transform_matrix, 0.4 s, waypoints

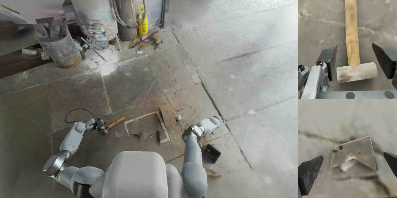R 453 -560 12, 11 -13 -99, -74 -67 0, 90. L 446 383 86, 32 -45 -83, -82 -57 0, 52. Camera 51 -34 1462, 44 2 -90, 2 -100 -1
right matrix: 0.666 -0.738 0.109 0.453 -0.727 -0.675 -0.126 -0.560 0.167 0.005 -0.986 0.012; gripper: 0.090
left matrix: 0.476 -0.820 0.318 0.446 -0.683 -0.572 -0.454 0.383 0.554 -0.001 -0.832 0.086; gripper: 0.052

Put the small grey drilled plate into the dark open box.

right matrix: 0.666 -0.738 0.110 0.453 -0.727 -0.675 -0.126 -0.560 0.167 0.004 -0.986 0.011; gripper: 0.051
left matrix: 0.476 -0.821 0.317 0.446 -0.683 -0.571 -0.455 0.383 0.554 0.000 -0.832 0.086; gripper: 0.053
